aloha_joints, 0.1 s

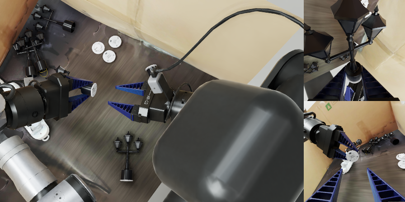R joints 28 -15 32 -122 41 1 -23, 327 -50 153, 92 37 -13, 27 -83 -50, 55. L joints -63 12 -2 -39 66 100 60, 396 -23 148, -28 -70 -65, 37 -71 60, 32. Camera 138 43 1121, 10 -14 -98, -80 -60 0
[-1.097, 0.215, -0.038, -0.689, 1.154, 1.741, 1.049, 0.31, 0.494, -0.263, 0.556, -2.122, 0.719, 0.024, -0.400, 0.53]

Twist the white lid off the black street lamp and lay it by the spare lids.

[-1.101, 0.242, -0.112, -0.684, 1.213, 1.719, 1.037, 0.00, 0.435, -0.246, 0.550, -2.082, 0.700, 0.029, -0.383, 0.52]
